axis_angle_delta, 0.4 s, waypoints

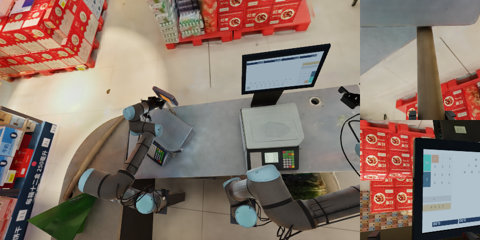R 601 -712 580, 91 36 -23, -34 93 10, 88. L 694 241 309, 62 -41 -67, 55 83 0, 34. Camera 144 -199 1398, 33 25 -91, 9 -97 -24

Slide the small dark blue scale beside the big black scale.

right position: 0.0 0.0 0.0; gripper: 8.7
left position: -1.0 -4.2 0.5; rotation: -0.05 -0.09 -0.99 5.1; gripper: 0.0
